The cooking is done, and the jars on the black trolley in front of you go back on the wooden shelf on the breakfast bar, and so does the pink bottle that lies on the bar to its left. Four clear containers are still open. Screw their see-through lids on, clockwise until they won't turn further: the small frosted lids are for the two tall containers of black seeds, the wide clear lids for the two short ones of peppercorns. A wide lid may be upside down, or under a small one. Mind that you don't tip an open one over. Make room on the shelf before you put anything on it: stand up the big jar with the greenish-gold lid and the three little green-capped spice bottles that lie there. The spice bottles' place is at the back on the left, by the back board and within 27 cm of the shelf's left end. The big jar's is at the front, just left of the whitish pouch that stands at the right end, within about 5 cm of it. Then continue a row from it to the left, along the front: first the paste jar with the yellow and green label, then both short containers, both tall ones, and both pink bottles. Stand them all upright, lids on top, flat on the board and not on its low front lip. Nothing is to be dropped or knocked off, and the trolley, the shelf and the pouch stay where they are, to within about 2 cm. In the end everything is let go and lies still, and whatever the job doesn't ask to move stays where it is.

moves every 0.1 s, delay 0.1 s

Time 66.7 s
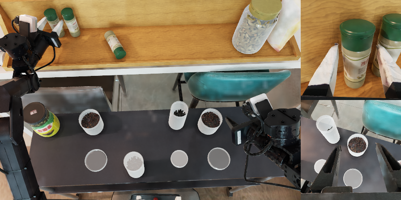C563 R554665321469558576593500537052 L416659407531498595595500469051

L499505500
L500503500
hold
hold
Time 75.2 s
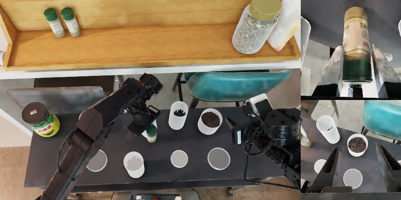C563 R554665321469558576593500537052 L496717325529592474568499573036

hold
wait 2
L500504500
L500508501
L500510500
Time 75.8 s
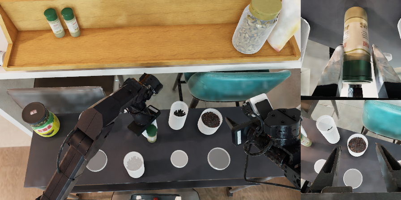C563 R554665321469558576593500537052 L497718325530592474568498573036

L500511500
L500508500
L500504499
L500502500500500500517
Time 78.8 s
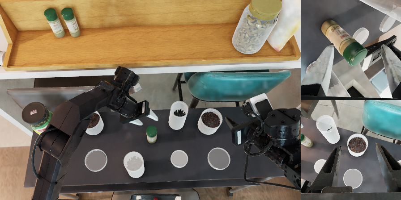C563 R554665321469558576593500537052 L495710333565575487575434497063

L492498495519516473500
L490500493518515474500
L488500491519516476500
L487499492519515477500
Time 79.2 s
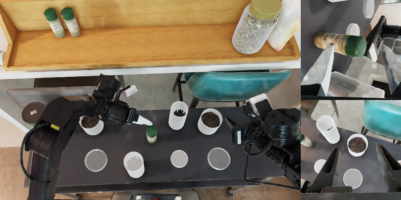C563 R554665321469558576593500537052 L493708331586548485539417460063

L487501494521514479500
L487502495524513481500
L489503496527511486500
L490505497529509490500
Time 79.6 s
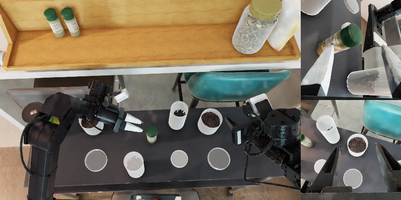C563 R554665321469558576593500537052 L488707328594527477502431427063

L493506497530509493500
L494507499531508496500
L498508501530507497500
L501507503529507498500
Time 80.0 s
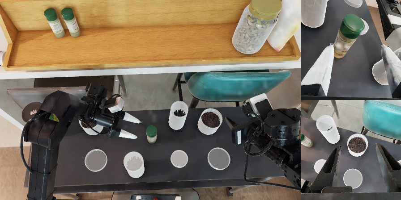C563 R554665321469558576593500537052 L486710327593527477485471406063

L502506502523506499500
L502505502516504499500
L501503501508502500500
L501502500
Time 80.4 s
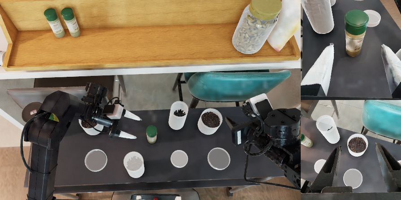C563 R554665321469558576593500537052 L486711328593531479478500402063

hold
hold
hold
L511504497501500500500
L522507494
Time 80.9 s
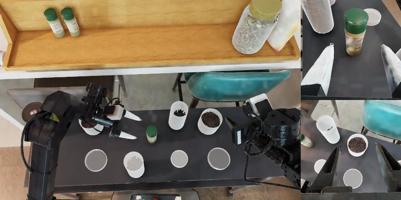C563 R554665321469558576593500537052 L486712328593532480479500402063

L527509491
L526509492
L521509494
L518508494
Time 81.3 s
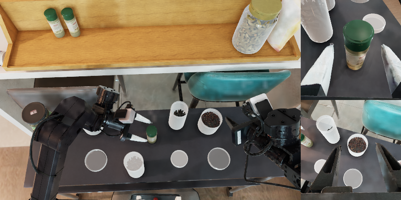C563 R554665321469558576593500537052 L496715326593532480478501402063

L510505497501500500460
L504502498501500500460
L500500499500500500460
L499500500500500500464
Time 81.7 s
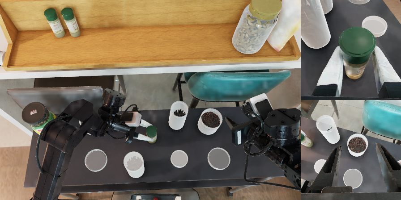C563 R554665321469558576593500537052 L500716325593532480478502403037

L499500500500500500464
L500499500500500500464
L500500500
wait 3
L500491500
L500483500
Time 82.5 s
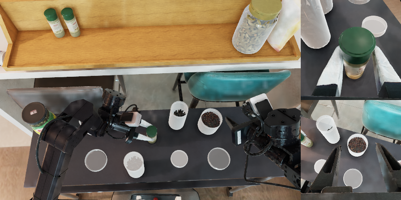C563 R554665321469558576593500537052 L500716324592532479478501403037

L499477502499498501490
L499471506500497501490
L492463511499494502490
L484456517498490504490
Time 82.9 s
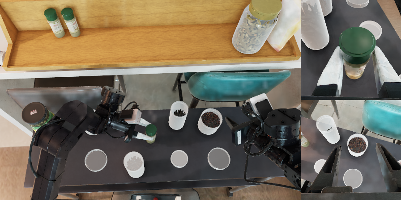C563 R554665321469558576593500537052 L499710324592535480480496402037

L474449525498486504490
L468444529498485504490
L463445532498483503490
L461446532499482503490
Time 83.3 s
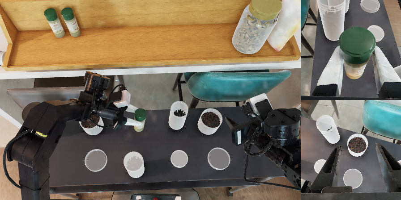C563 R554665321469558576593500537052 L489693333591541495499489401037

L459449532500482503490
L458450532501482502490
L457451532501481501490
L456453531501480501490
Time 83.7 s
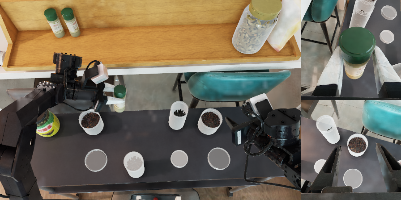C563 R554665321469558576593500537052 L473676346587546516525486404037

L455454530502480501490
L454454530503481501490
L451456530503480501490
L450458530504479501490
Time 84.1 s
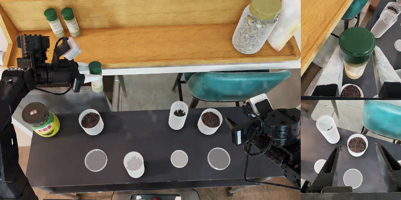C563 R554665321469558576593500537052 L455660358579548538550486415037

L449465532505479501490
L448470535506480502490
L446477538506480503490
L446481540507480503490
